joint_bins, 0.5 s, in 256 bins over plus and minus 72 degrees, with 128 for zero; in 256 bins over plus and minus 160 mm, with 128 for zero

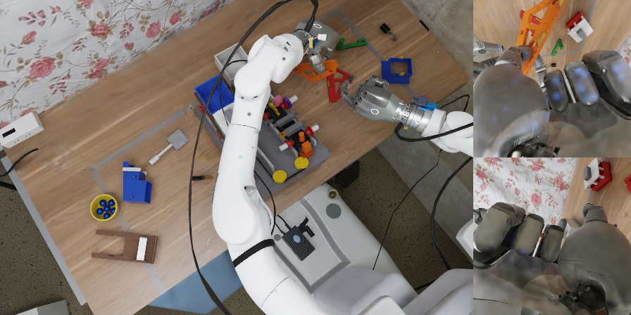R joints -110 -61 23 -141 -109 1 11, 456 -268 216, 81 -43 -40, -57 -73 -37, 34, tips -63 -139 237, -59 -182 237, -29 -143 139, -8 -143 134, 11 -149 126. L joints -17 9 66 -61 16 -27 -46, 533 -195 288, -14 -3 -99, 60 -79 -6, 3, tips -57 160 215, -58 173 217, -33 153 124, -12 156 120, 8 161 112. Camera 275 271 1205, 20 -14 -97, -58 -81 0

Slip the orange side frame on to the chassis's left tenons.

126 129 130 129 128 128 126 99 128 128 128 128 128 128 128 128 128 128 128 128 128 128 128 123 152 125 120 171 70 169 0 128 128 128 128 128 128 128 128 128 128 128 128 128 128 128
